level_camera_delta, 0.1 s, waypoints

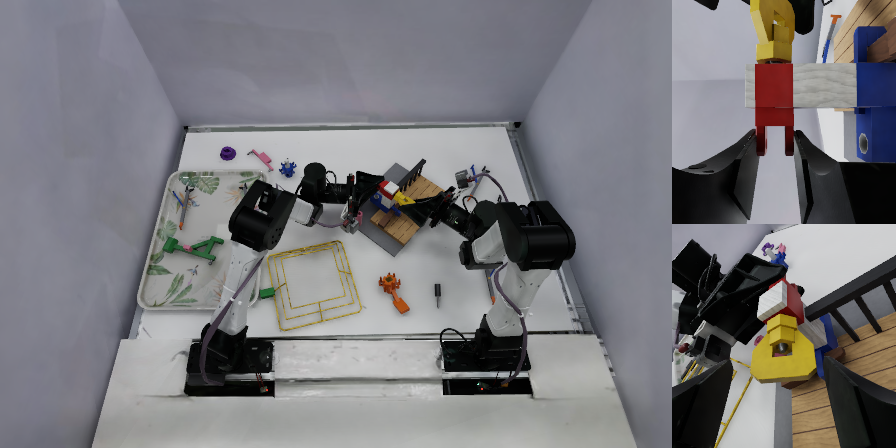R 202 840 546, -76 -2 65, 50 62 60, 75. L 119 847 615, 100 0 -5, 1 100 0, 27. Camera 959, 0 87 50, 100 0 0

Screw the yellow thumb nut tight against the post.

R500504501541503463501 L503500498500501500473
